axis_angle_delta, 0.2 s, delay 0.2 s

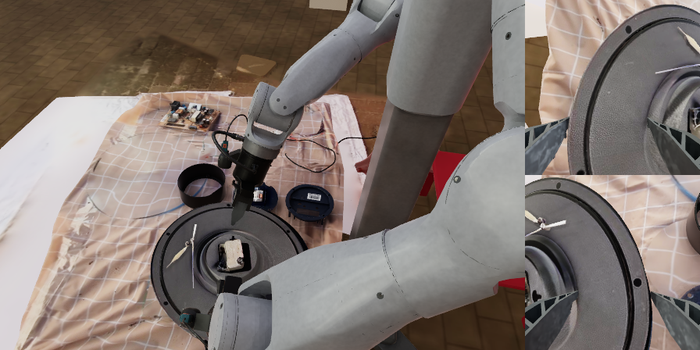R 320 127 97, 27 39 -88, 20 -92 -35, 76. L 283 370 94, 36 -35 -86, 7 -91 40, 77. Camera 148 642 752, 15 -69 -71, -98 -21 0

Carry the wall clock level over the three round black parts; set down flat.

right position: -0.1 1.7 -4.4; rotation: 0.75 -0.21 0.63 1.4; gripper: 7.5
left position: 0.3 -0.4 -4.7; rotation: -0.92 -0.20 0.33 1.6; gripper: 7.5
